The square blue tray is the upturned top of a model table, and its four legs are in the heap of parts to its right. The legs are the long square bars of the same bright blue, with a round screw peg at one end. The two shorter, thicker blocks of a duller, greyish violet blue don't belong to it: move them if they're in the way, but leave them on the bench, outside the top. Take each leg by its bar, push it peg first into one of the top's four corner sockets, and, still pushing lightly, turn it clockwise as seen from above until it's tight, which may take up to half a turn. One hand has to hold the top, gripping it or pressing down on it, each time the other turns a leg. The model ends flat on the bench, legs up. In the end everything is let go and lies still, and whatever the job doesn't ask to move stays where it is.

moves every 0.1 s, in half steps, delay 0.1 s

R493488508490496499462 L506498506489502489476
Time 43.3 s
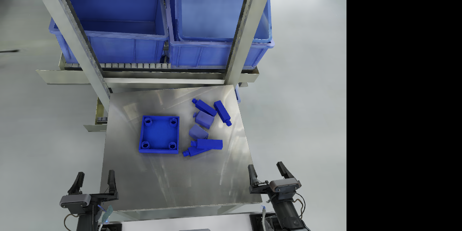C560 R580683302490524597401498490086 L435678295496510599400503496086

R485476515482492499462 L513494511477504478476
R478462529478490497478 L519488517470506468489
R474456536476488494500 L527484520470506462500
R473462544476488492500 L531484520469506460500
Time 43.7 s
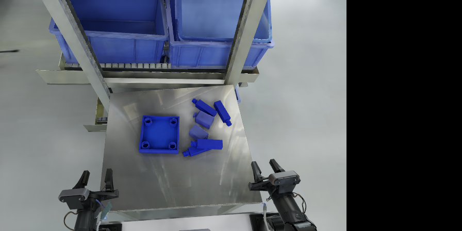C560 R577680304486534593401496486049 L437678296499522598401513496063

R471466550477488490500 L533486520469504460500
R470478556477488490500 L535488520466504462500
R470484560477488488500 L537488520466502462500
R472492566477488488500 L543488521466502462500
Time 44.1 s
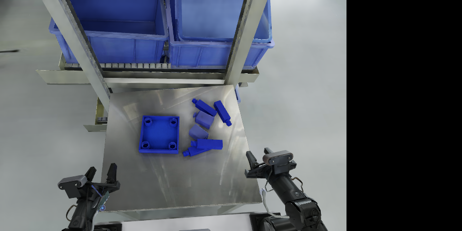C560 R572676313481548586402496480049 L441676299508539592405532494063

R469496570477488488500 L545490521464500462500
R469504572477490490500 L549490519464500464500
R471508574477490490500 L549492519462498465500
R473514572479492491500 L549494519462498467500
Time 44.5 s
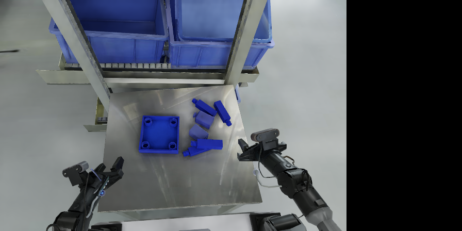C560 R567677325480562576403498475049 L448675303517553583414550486063

R473514572483490491500 L551494517460498469500
R473516570484492493500 L557494516460498469500
R476516569486492493500 L563494514458498469500
R476516567486492495500 L565494512458498469500
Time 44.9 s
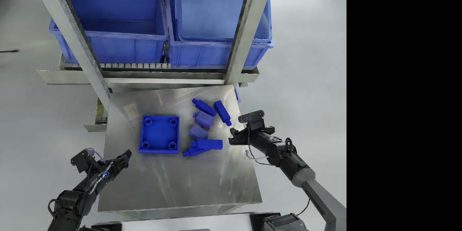C560 R563682338480572566404500472049 L456674306525566571423558473063

R476516567488492495500 L569494511456498469500
R478514565490492495500 L574496507456498471500
R478512563492492497500 L576496505454498471500
R478510561494492498500 L580496503452498473500
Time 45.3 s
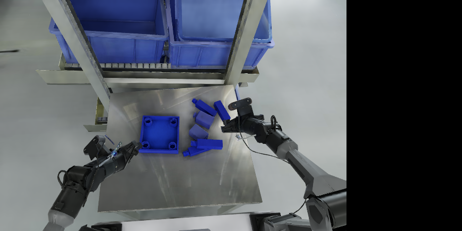C560 R559690351480578559405500469049 L466674311534576555432560458063

R480508561494492498500 L582492501452498473500
R488494537498494498500 L588490500452500473500
R495478514 L590490496450500475500
R498466496 L591488492451500477500
